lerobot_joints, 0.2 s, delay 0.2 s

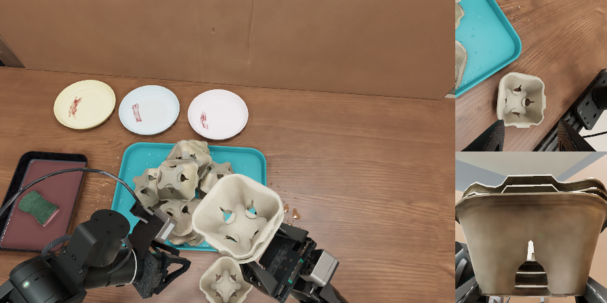R joints 27 47 7 82 -27 19, 173 -76 374, 39 71 58, 86 -51 4, 59. L joints -37 47 42 -40 24 -20, 155 44 213, 25 -72 -65, -55 -66 52, 38. Camera 51 -42 847, 47 2 -88, 7 -100 2
{"right_j1.pos": 27.3, "right_j2.pos": 47.5, "right_j3.pos": 6.5, "right_j4.pos": 82.0, "right_j5.pos": -26.5, "right_j6.pos": 18.9, "right_grip.pos": 63, "left_j1.pos": -37.2, "left_j2.pos": 46.8, "left_j3.pos": 41.7, "left_j4.pos": -40.4, "left_j5.pos": 24.2, "left_j6.pos": -19.7, "left_grip.pos": 40}

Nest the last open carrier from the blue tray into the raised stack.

{"right_j1.pos": 27.3, "right_j2.pos": 47.5, "right_j3.pos": 6.5, "right_j4.pos": 82.0, "right_j5.pos": -26.5, "right_j6.pos": 18.9, "right_grip.pos": 57, "left_j1.pos": -41.4, "left_j2.pos": 47.1, "left_j3.pos": 29.2, "left_j4.pos": -28.5, "left_j5.pos": 18.4, "left_j6.pos": -21.1, "left_grip.pos": 41}
